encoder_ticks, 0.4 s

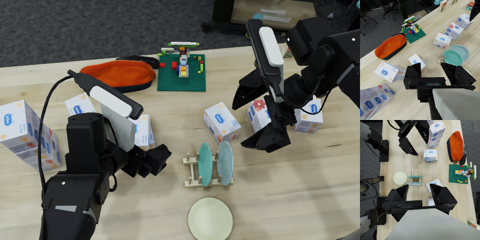R joints 10 97 98 -83 -40 -77, 299 -71 227, -1 66 -76, 100 1 -1, 84. L joints -7 62 46 -27 24 25, 320 138 170, 62 -47 -63, -63 -77 -5, 83. Camera 19 90 768, 49 -5 -87, -11 -99 0
2164,3148,3157,1106,1591,1174,84,1972,2749,2567,1746,2315,2328,83

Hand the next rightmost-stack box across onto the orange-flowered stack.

2164,3148,3157,1106,1591,1174,84,1823,2787,2433,1929,1919,1933,84
